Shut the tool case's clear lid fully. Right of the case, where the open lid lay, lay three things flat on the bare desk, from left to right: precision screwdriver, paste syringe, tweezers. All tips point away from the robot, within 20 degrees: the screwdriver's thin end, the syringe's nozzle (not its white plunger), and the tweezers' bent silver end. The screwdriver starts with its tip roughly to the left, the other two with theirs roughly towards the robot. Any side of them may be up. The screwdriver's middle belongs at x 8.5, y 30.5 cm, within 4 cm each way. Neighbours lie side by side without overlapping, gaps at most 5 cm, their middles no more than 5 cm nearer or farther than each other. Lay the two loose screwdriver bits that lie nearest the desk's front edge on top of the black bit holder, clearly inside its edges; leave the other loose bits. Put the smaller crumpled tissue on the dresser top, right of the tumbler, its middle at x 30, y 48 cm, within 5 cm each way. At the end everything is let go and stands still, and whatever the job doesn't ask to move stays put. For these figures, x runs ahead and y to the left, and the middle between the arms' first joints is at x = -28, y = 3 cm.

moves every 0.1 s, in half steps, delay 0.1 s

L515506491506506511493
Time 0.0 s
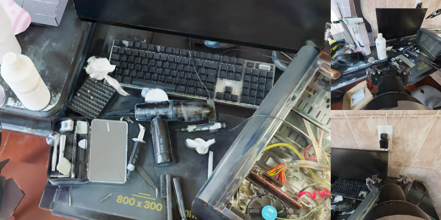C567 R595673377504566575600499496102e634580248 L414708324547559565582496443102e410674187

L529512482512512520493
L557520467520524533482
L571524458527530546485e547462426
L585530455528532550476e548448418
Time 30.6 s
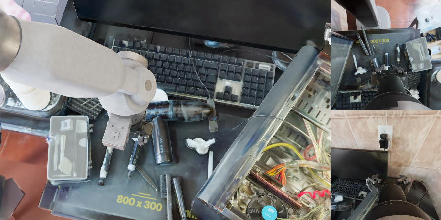C567 R595673377504566575600499496102e634580248 L484736329497600501403496522030e438580311

L504500497
L504500497
L504500497
L504500497
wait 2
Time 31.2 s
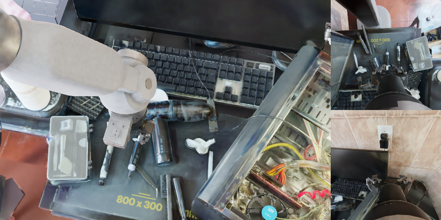C567 R595673377504566575600499496102e634580248 L485736330497600501403497522030e438580312

hold
L502516500
L502532500
L498540502500498502500
L499540504
L501530504
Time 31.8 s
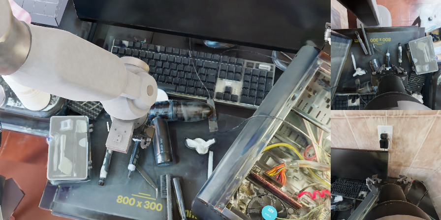C567 R595673377504566575600499496102e634580248 L485742329497600500402497521030e440584314

L501520506e495522507
L501510508502500500470e491514504
L499504504502498500470
L499500504502500500481
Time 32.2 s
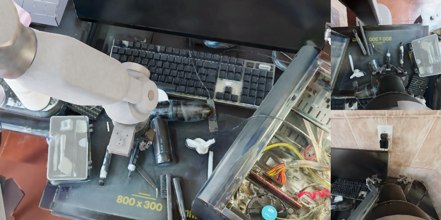C567 R595673377504566575600499496102e634580248 L485746329497600501402497521019e440588315

L498500502500500500484
L498500502500500500484
L498498502500500500484
L498482502
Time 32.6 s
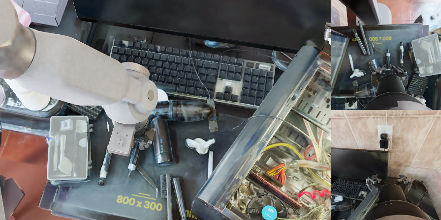C567 R595673377504566575600499496102e634580248 L485746329497600501402497521017e439588315

L498466502
L500446500
L500436498
L500460500
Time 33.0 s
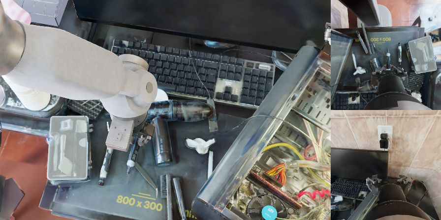C567 R595673377504566575600499496102e634580248 L485738330497600501402497520018e437583313

L502488498e487498496
L499500494e490506500
hold
hold
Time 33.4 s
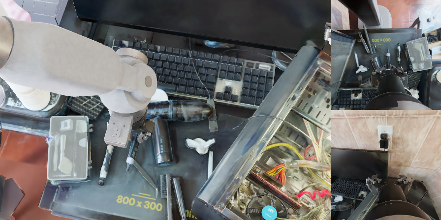C567 R595673377504566575600499496102e634580248 L485735330497600501402497520018e435581311

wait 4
L500492500500486500490
L500486500500472500490
L497484496500448500490
L495488493500430500490
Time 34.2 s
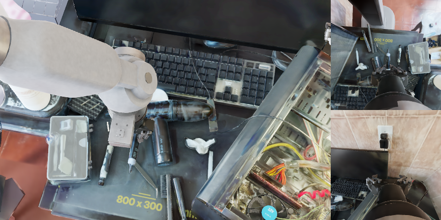C567 R595673377504566575600499496102e634580248 L485733329497600500400497504018e433581311

L492494489500420500490e450528495
L492496489502412500490e440542495
L491500483500408500490
L493500483498408498490
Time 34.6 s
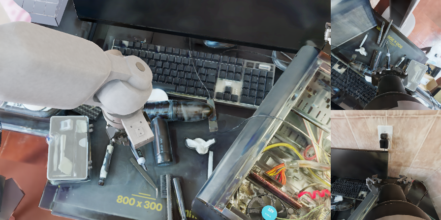C567 R595673377504566575600499496102e634580248 L483732328497600499417497445018e424586309

L491502483500410498490e445548490
L489502486500408500490e442552486
L492500481500408500490
L491498485500410500490
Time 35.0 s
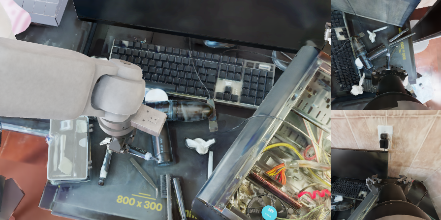C567 R595673377504566575600499496102e634580248 L482732324500600496471496405018e416593308

L477498494503402504490e563420500
L468500494503390506490e531450494
L468500492501384506490e500480492
L469500486499380506490
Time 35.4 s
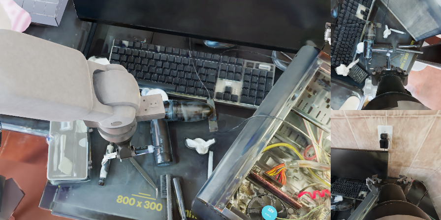C567 R595673377504566575600499496102e634580248 L481732322503600497529496404018e422583308

L471504485499380504490
L474508482499382504490
L477532484499400504490e495518505
L479556484499422504490e492544514
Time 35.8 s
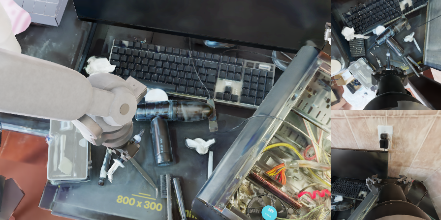C567 R595673377504566575600499496102e634580248 L478734321504600499587496451018e419585307

L484558489498456502490
L496546501498476500490
L501530506500488500490
L499522506e477542498
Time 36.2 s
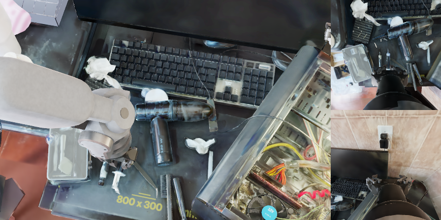C567 R595673377504566575600499496102e634580248 L475744318503600499598497480018e418593309

L498512502e473534495
L498504500
L501498504
L499500504
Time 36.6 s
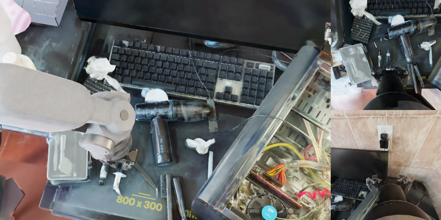C567 R595673377504566575600499496102e634580248 L475746318503600499598497481018e415597309

L499500504
L499500504
hold
L498500500500500500514
L500500500500500500510
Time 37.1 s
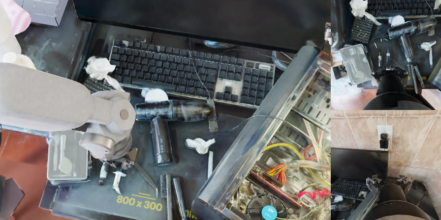C567 R595673377504566575600499496102e634580248 L475746319503600499598497481018e415597309

L500500500500500500507
hold
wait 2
L500480500500508500500
L500458500500518500500
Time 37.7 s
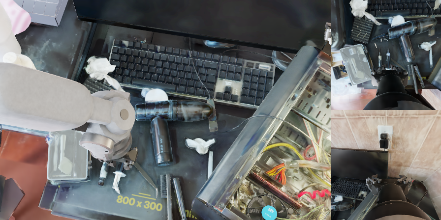C567 R595673377504566575600499496102e634580248 L475745319503600499598497480026e415597309

L507456497500542500500
L514462489500564500500e497482493
L519478484498584500500e511488502
L528490485498596500500
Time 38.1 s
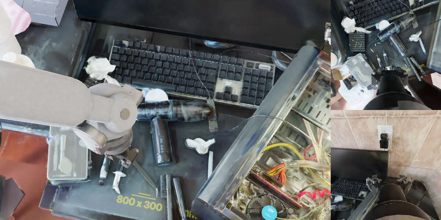C567 R595673377504566575600499496102e634580248 L477737319502600499584497445026e416592307

L527498483498600500494
L529500480498600500494
L523500479498598502500e580454515
L521500482498600502500e588450512
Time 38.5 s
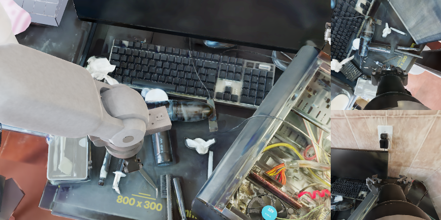C567 R595673377504566575600499496102e634580248 L484737317501600498523498403021e425587310

L519500482498600502500
L517502483498598502500
L513504485498586502500
L510506486498572502500
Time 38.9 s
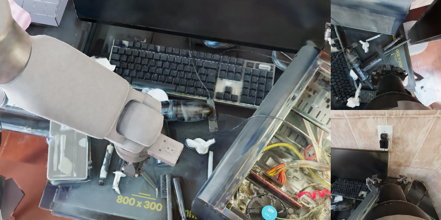C567 R595673377504566575600499496102e634580248 L490737314499600498451498413021e443579312

L504514491500550502500
L499520494500532502500
L495516493498516500500e493518507
L496506499e481514506
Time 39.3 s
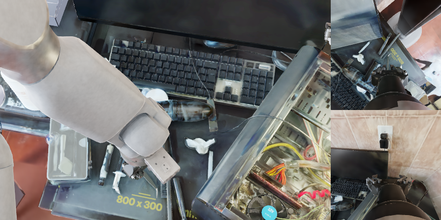C567 R595673377504566575600499496102e634580248 L491739312498600499425497434021e451577312

hold
hold
hold
hold
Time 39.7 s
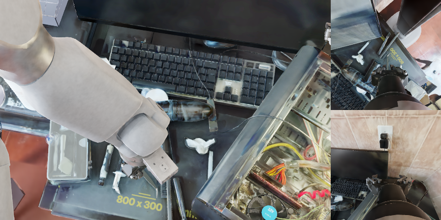C567 R595673377504566575600499496102e634580248 L491740312498600498425497434021e450579313

L500516500
L500532502
L498532502
L498522502e486530511
L498516502e481526508
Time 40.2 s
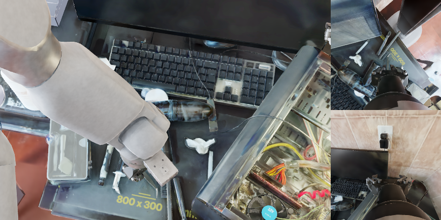C567 R595673377504566575600499496102e634580248 L491745312498600498424497435021e450583315

L502512498
L500506500500500500480
L500502502500500500480
L500500502500500500489
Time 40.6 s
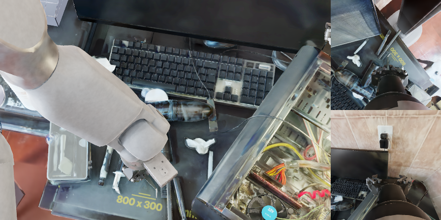C567 R595673377504566575600499496102e634580248 L491747312498600498425497434010e448586316

L500500500500500500492
L500500498500500500492
L500500498500500500492
L500484498
L500468498
L502450500
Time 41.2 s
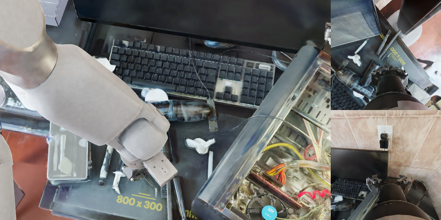C567 R595673377504566575600499496102e634580248 L490745312497600498425497434009e448585315

L502440498
L502462498e475478486
L501488496e483500497
L499500494
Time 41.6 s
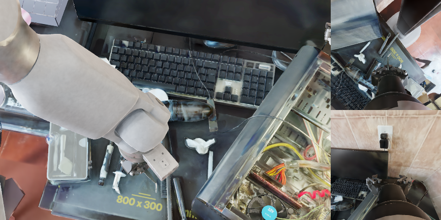C567 R595673377504566575600499496102e634580248 L491736313498600499425497434009e444578312

hold
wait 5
L500492502500484500492
L498486502500468500492
L499488504500446500492
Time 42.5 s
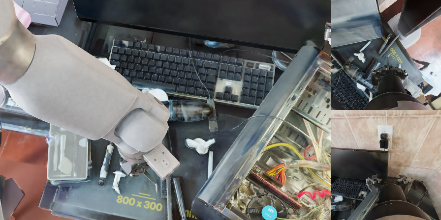C567 R595673377504566575600499496102e634580248 L490735312497600498430497428009e441580312

L499494506502426500492
L495500507502412498492
L494500509500406498492e471514497
L494500511500404500492e507486497
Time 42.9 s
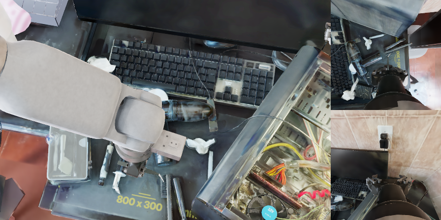C567 R595673377504566575600499496102e634580248 L489734313499600496481496402009e430585312

L488498523502402502492
L481500520502398502492
L487500515502400502492e487500494
L492502514502404500492e506488497
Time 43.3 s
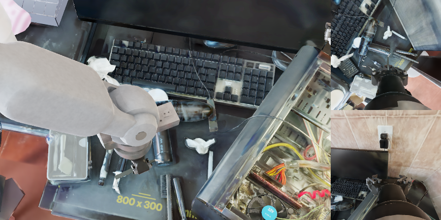C567 R595673377504566575600499496102e634580248 L487734315502600496551496414009e426587311

L485504519502406502492
L485524515500416502492
L488540512500426502492
L493548507500452502492e467574508
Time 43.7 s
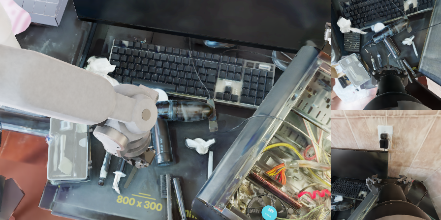C567 R595673377504566575600499496102e634580248 L485737317503600499593496464009e425588311

L497548507500476502492e463580507
L503538504500488498492
L501524506
L499510506
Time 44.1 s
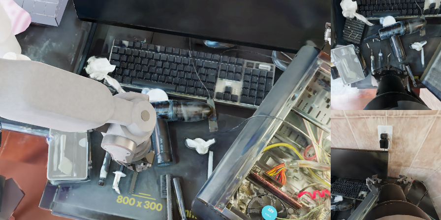C567 R595673377504566575600499496102e634580248 L484746317503600499598497481009e421600312

L499504504e487518498
L499502504e487516498
hold
hold
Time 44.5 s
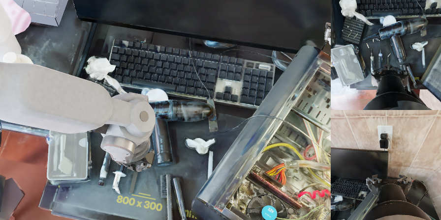C567 R595673377504566575600499496102e634580248 L484747317504600499598496481009e419602312

hold
hold
L500500500500500502514
L500500500500500502511
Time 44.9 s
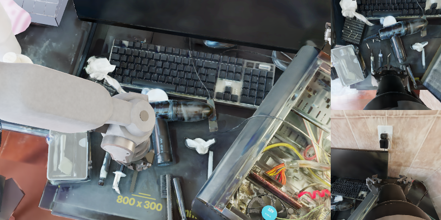C567 R595673377504566575600499496102e634580248 L484747318503600499598497481010e419602312

L500500500500500500508
hold
hold
hold
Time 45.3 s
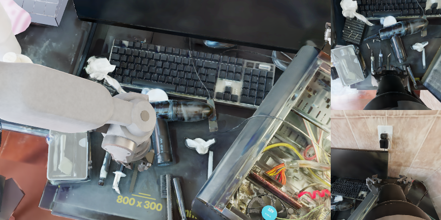C567 R595673377504566575600499496102e634580248 L484747318503600499598497481018e419602312

hold
L500478500500504500500
L500454500500508500500
L515424503500520500500e468480480
L527406505500532500500e470478479
L559434519502566498521
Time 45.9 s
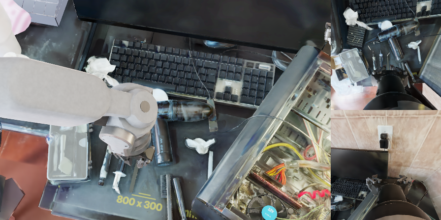C567 R595673377504566575600499496102e634580248 L485736318502600498596498470018e418598310

L578468526502598498521
L591490530500604500528
L596498535500604500517e724366513
L589496548503614504510e717394496
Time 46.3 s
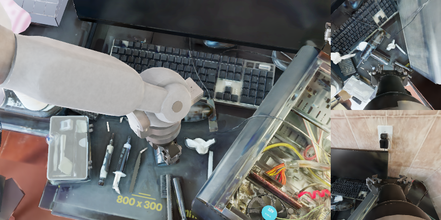C567 R595673377504566575600499496102e634580248 L503730321504600497559495419047e434590313

L589498552503622506500e675450489
L578498544503612506500e630482490
L566500534503600506500e594498490
L539510523501562504500
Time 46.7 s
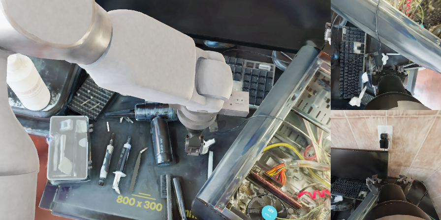C567 R595673377504566575600499496102e634580248 L520729328500600497485497401052e464579313

L523522512500532500500
L506518509500514500500
L498506502e495510505
Le491506504
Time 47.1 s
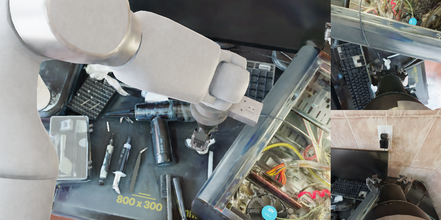C567 R595673377504566575600499496102e634580248 L524732330499600497463497407052e471581313

hold
hold
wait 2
L500520500
L500542500500496500500
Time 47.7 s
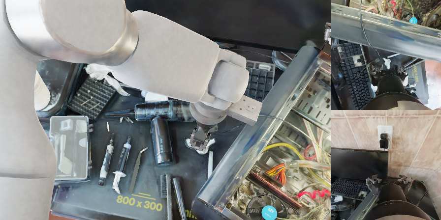C567 R595673377504566575600499496102e634580248 L524733330499600497463497407052e470583314

L498558500
L495560505500494500500e488562523
L497544505e483552517
L500528502
